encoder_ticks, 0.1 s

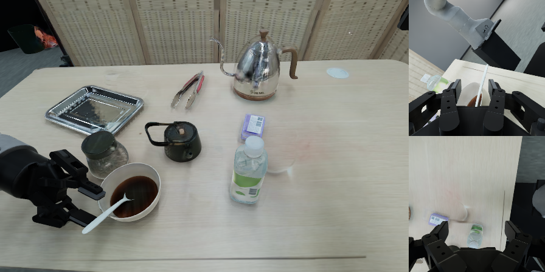R joints 0 -42 1 -153 0 111 44, 331 -250 316, 1 -1 -100, -100 -3 -1, 85. L joints 74 37 -42 -145 -23 107 159, 259 192 81, -35 -91 -21, -56 38 -74, 43. Camera 117 -11 403, 68 2 -73, 1 -100 -2
2045,1574,2055,312,2043,3316,2548,85,2885,2467,1574,402,1782,3267,3862,43

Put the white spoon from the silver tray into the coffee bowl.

2045,1574,2055,312,2043,3316,2548,85,2950,2442,1539,448,1810,3171,3823,42
